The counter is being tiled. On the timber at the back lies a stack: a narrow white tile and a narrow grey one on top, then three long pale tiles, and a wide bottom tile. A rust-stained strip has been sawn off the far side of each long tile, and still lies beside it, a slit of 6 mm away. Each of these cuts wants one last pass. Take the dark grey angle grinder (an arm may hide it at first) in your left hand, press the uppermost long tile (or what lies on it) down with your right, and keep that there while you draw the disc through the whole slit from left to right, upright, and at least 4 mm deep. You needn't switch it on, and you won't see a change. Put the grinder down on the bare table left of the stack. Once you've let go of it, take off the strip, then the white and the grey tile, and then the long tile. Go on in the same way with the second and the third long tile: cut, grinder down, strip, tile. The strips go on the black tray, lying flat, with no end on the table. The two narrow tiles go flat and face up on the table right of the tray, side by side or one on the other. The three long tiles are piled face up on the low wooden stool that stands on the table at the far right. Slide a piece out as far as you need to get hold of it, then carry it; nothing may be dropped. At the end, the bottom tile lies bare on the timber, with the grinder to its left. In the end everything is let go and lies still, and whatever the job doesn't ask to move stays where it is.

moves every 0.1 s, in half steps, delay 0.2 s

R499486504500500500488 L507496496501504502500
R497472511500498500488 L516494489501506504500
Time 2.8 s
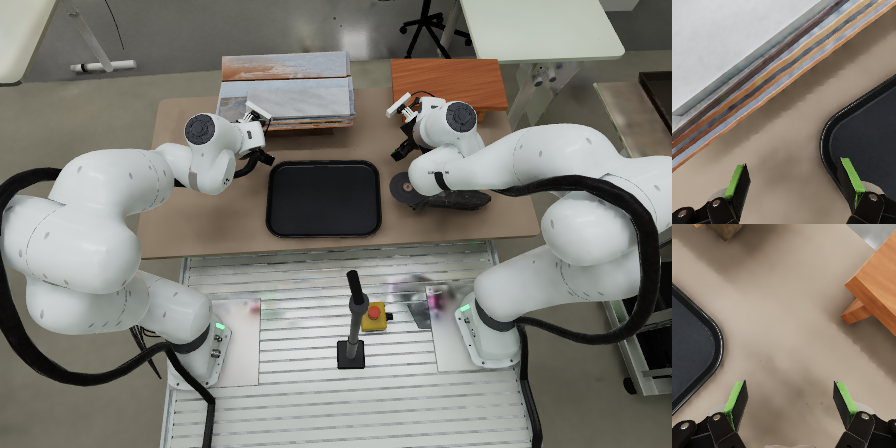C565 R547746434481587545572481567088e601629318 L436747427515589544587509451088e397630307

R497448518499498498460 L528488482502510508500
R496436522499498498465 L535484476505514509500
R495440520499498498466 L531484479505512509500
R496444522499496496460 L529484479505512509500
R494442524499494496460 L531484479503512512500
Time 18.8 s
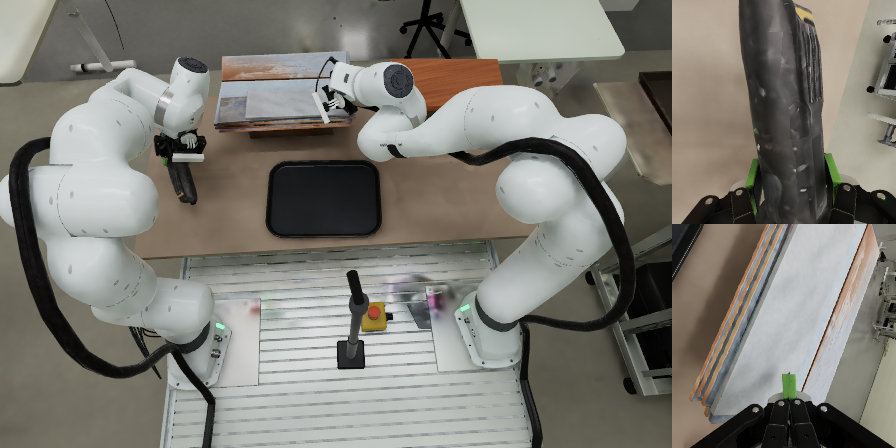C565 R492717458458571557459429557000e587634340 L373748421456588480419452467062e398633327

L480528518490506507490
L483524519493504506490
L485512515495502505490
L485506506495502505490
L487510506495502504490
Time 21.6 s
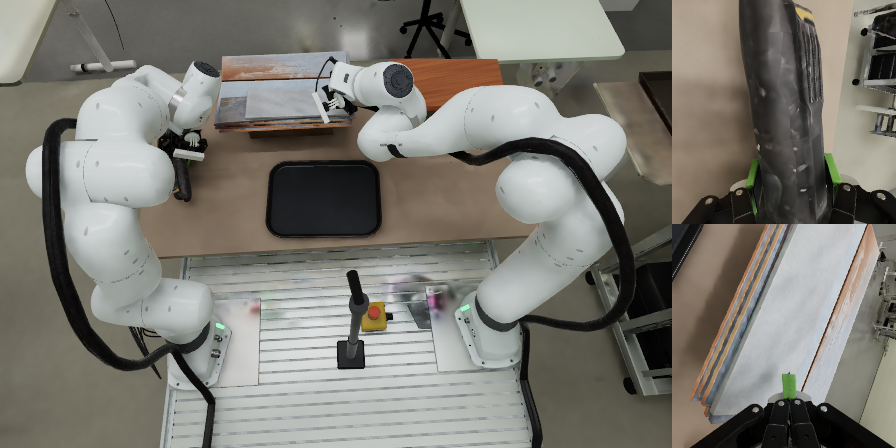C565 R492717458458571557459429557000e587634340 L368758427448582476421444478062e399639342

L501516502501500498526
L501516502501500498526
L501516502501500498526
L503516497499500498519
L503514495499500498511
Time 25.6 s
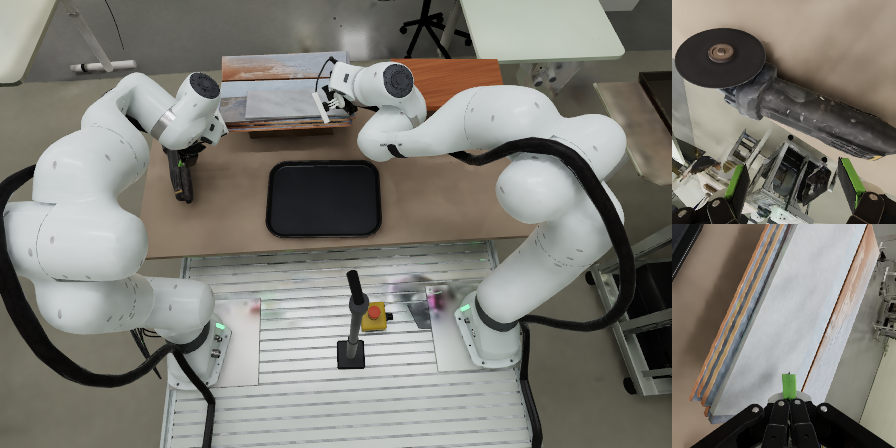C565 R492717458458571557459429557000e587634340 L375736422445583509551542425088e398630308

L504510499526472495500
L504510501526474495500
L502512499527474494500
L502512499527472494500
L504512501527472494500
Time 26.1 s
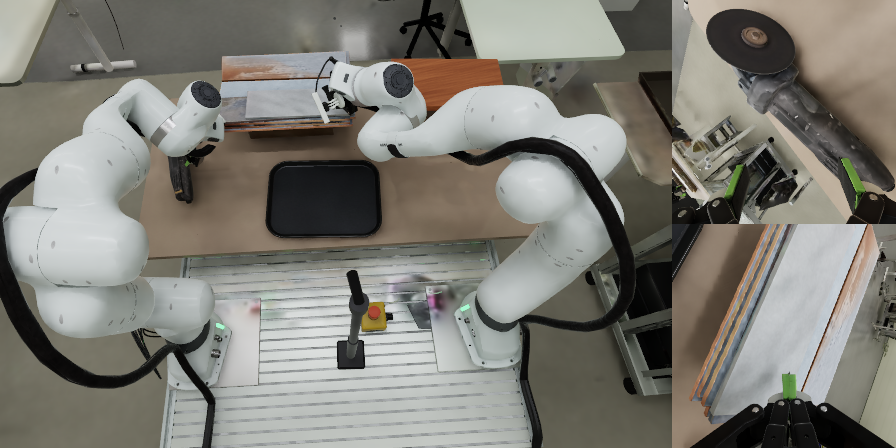C565 R492717458458571557459429557000e587634340 L376738422446583515570554453088e399630306

L504512501526474495500
L504512501526474495500
L504512499527472494500
L504510501527472494500
L504512501526474495500
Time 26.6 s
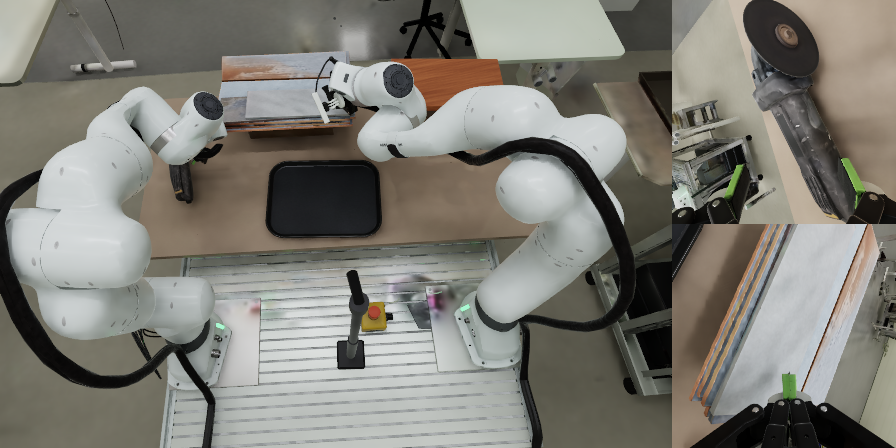C565 R492717458458571557459429557000e587634340 L377741422446582521581557488088e400630306

L502510501524474495500
L502510501524476495500
L502510501516484498500
L500508500510492499500
hold
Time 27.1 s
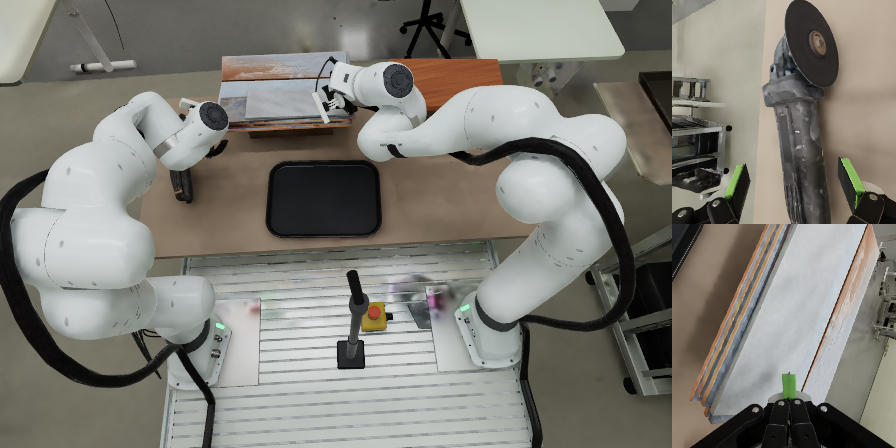C565 R492717458458571557459429557000e587634340 L378743423444579525583552520088e401630306

hold
hold
hold
L497510503
L493518506
L482542516
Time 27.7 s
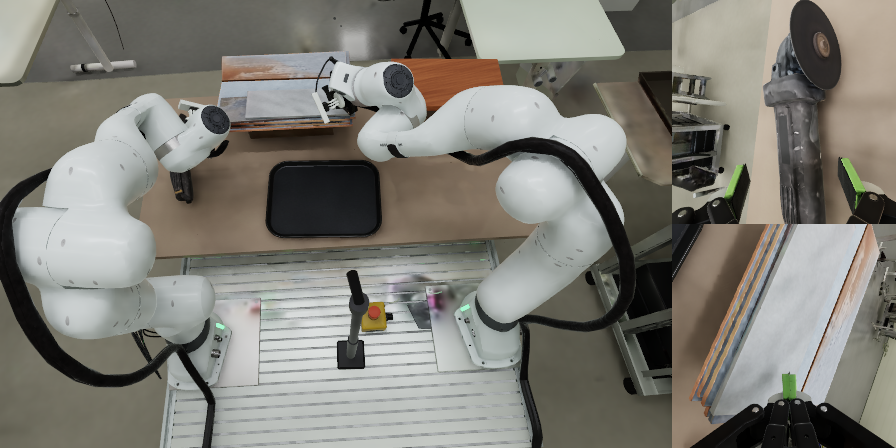C565 R492717458458571557459429557000e587634340 L378744423444578526583551524088e401630307

L474558524500502500500
L469566530
L483538519
L487518514
L486514510
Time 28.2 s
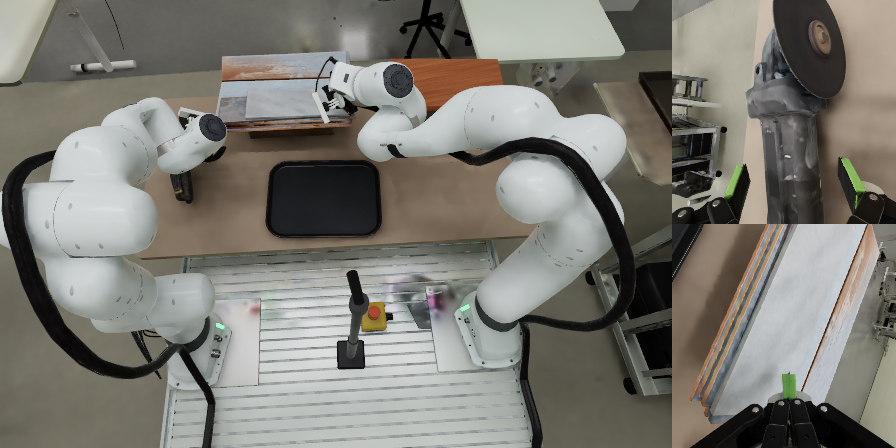C565 R492717458458571557459429557000e587634340 L373755426444579526583551523088e400631317

L482524509500500500460
L484526511499500498460
L492508509500500500460
L497502503501500502460
L501500502500500500460
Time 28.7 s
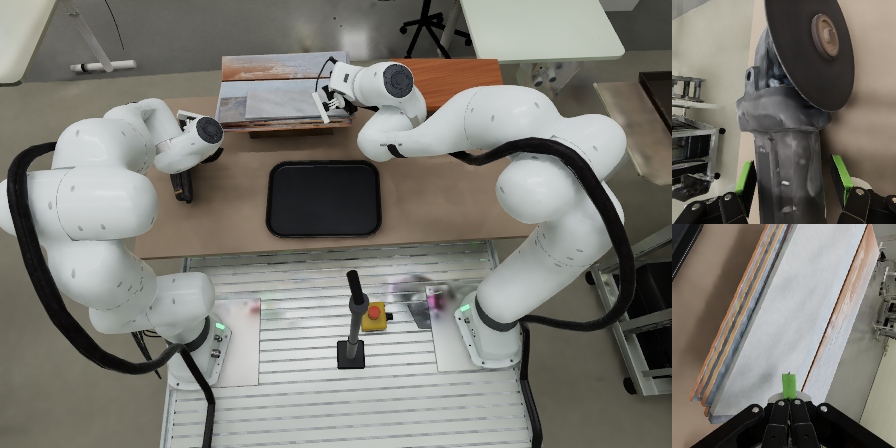C565 R492717458458571557459429557000e587634340 L369761429445579527583551522071e398632324

L505504503502502499460
L505504503499502498460
L505504503499500498460
L503486503499502498490
L501470504500506500490
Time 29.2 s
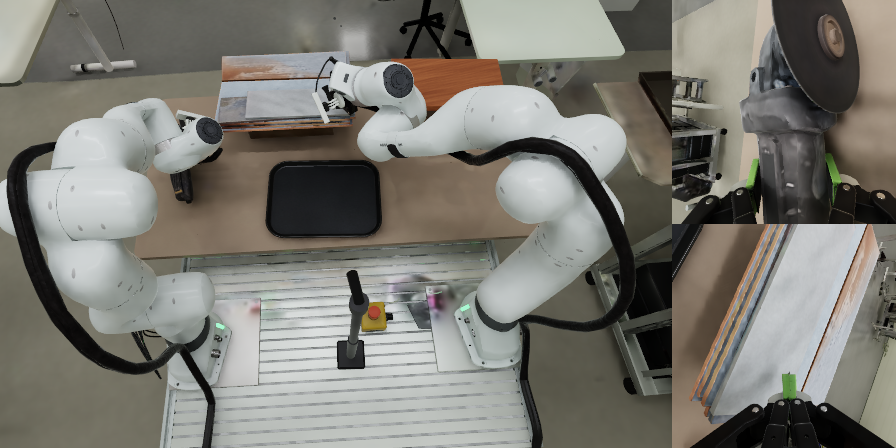C565 R492717458458571557459429557000e587634340 L368760429444578527583551523062e398632324

L497440505501508502490
L491414507503508503490
L485402506503508503490
L487410506503508503490
L490418507501508502490
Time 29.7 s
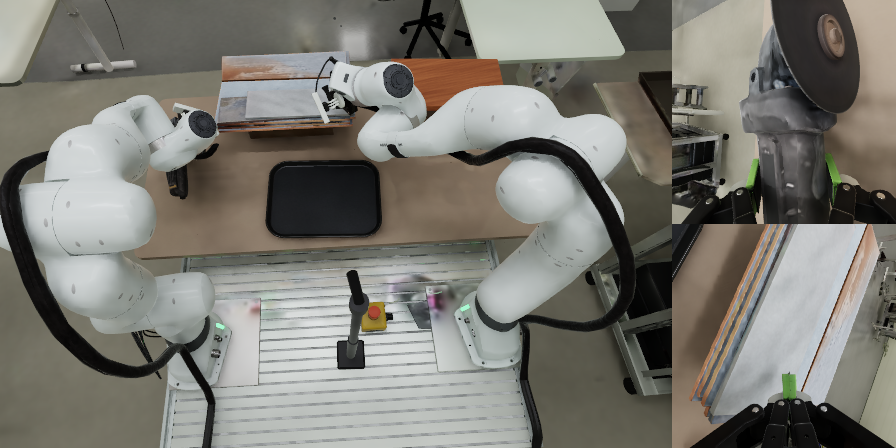C565 R492717458458571557459429557000e587634340 L368751430446579529584551517062e399631317

L491418511501508504490
L490416522501512502490
R500502500 L490418532499516502490
L493440527498512501490
R500508500 L494446537497516503490
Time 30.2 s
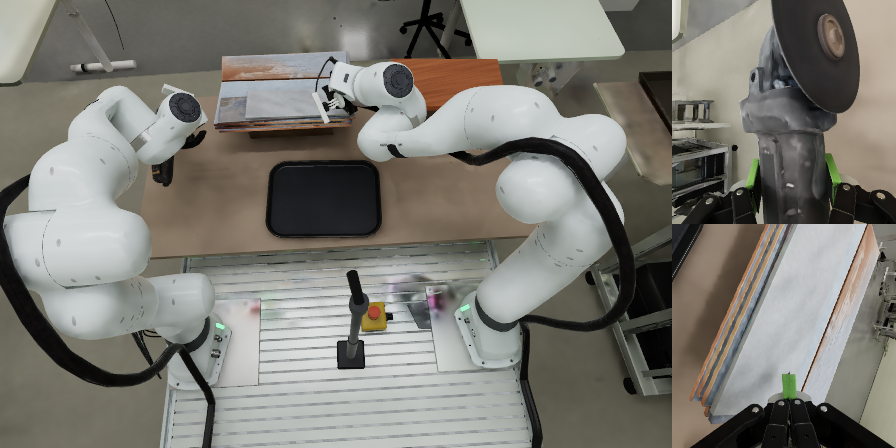C565 R492717458458571557459429557000e587634340 L366736431447578533585552510062e400630306

R501514502 L497450549492522502490
R501520502 L496438568494526500490
R502522501 L491436571492526500490
R502520499 L495440564492526500490
R502516499 L497440563492526500490
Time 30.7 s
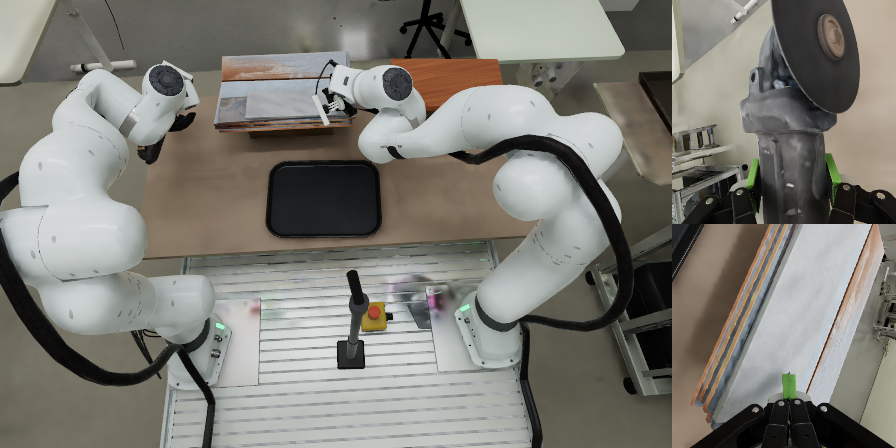C565 R492720458458571557459429557000e586635341 L365724443455581537584552488062e398630309

R500512500 L498438565492526502490
R500510500 L495440564492526500490
R499508498 L497444563494526500490
R499510498 L499446561496528499490
R499510498 L503458553499530502490
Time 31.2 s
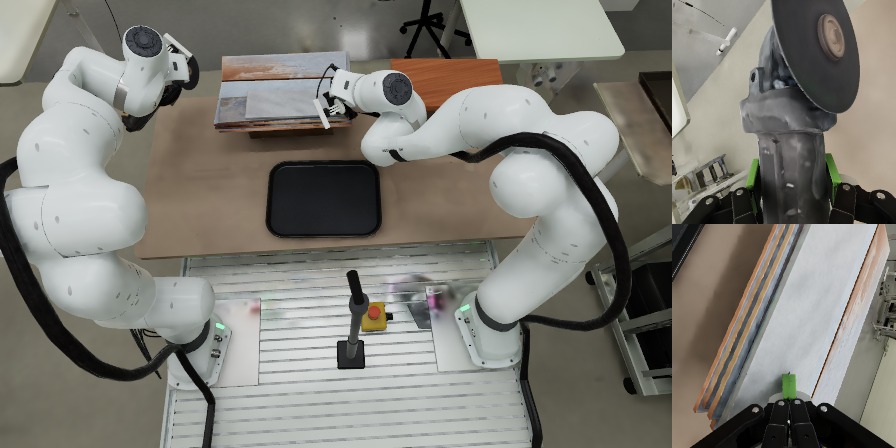C565 R492723458458570558459429557000e585635343 L365714459464585539578550463062e395631318

R499510498 L508470550502534501490
R499510498 L509482545508536500490
R499510498 L508486543512538499490
R499510498 L510486541513538501490
R499510498 L516488541513538501490
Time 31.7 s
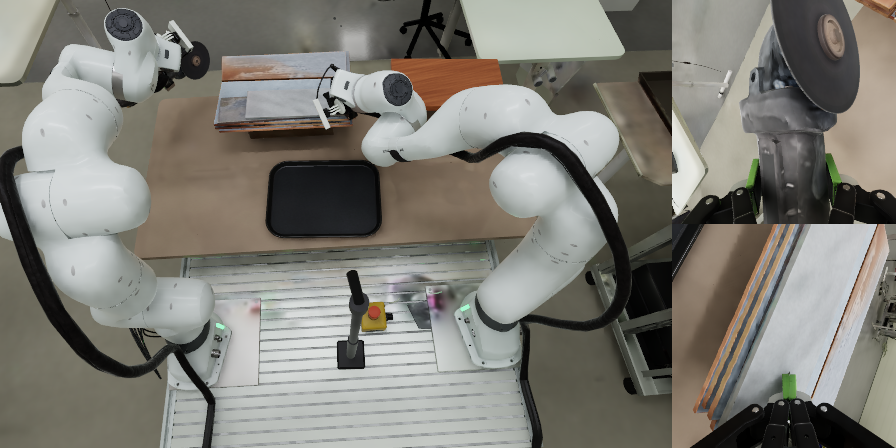C565 R492723458458570558459429557000e585635343 L366711470475585546565550443062e395632325

R499510498 L516488541513538501490
R499510498 L512486542513538501490
R499510498 L512484542512538499490
R499510498 L515482546512538499490
R499510498 L517482547514538498490
